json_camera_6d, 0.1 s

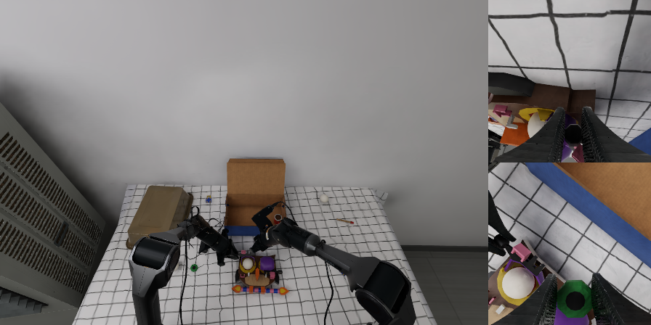R 62 289 844, -25 41 87, 78 -45 44, 26. L -37 362 889, 60 64 47, 5 -62 78, 13. Camera 936, 0 -69 -73
{"right": {"position": [0.062, 0.289, 0.844], "rotation": [-0.577, -0.790, 0.208, 0.777, -0.452, 0.439], "gripper": 0.026}, "left": {"position": [-0.037, 0.362, 0.889], "rotation": [-0.799, 0.449, 0.401, 0.046, -0.619, 0.784], "gripper": 0.013}}

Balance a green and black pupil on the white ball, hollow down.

{"right": {"position": [0.032, 0.317, 0.826], "rotation": [-0.670, -0.718, 0.192, 0.695, -0.514, 0.503], "gripper": 0.022}, "left": {"position": [-0.037, 0.362, 0.889], "rotation": [-0.799, 0.449, 0.400, 0.045, -0.619, 0.784], "gripper": 0.007}}
